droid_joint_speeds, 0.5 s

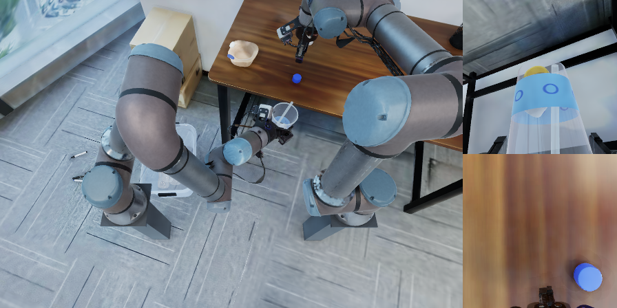R joints 96 -86 102 -105 -90 -63, 489 -224 48, 0 0 -100, -94 35 0, 0. L joints -3 -59 130 -208 -46 -25, 292 -165 -59, 67 -58 -47, 69 72 10, 82. Camera -265 17 834, 42 1 -91, 0 -100 -1

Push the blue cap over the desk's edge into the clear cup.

[0.05, -0.12, 0.20, -0.08, 0.00, 0.05, 1.00, 0.00, 0.00, 0.00, 0.00, 0.00, 0.00, 0.07]
